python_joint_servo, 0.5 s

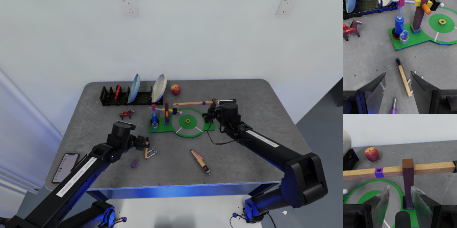R joints 17 85 54 5 10 13, 446 -198 186, 89 9 -45, 4 -99 -12, 33. L joints -22 62 48 -30 -3 -3, 300 186 165, 67 -22 -71, -30 -95 1, 37. Camera -106 49 832, 63 -3 -78, -4 -100 1
right.servo_j([0.299, 1.479, 0.945, 0.084, 0.180, 0.223])
right.gripper.move(0.033)
left.servo_j([-0.386, 1.081, 0.831, -0.529, -0.061, -0.059])
left.gripper.move(0.037)

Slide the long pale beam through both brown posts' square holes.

right.servo_j([0.381, 1.504, 0.838, 0.319, 0.237, -0.174])
right.gripper.move(0.032)
left.servo_j([-0.386, 1.080, 0.830, -0.529, -0.060, -0.058])
left.gripper.move(0.038)
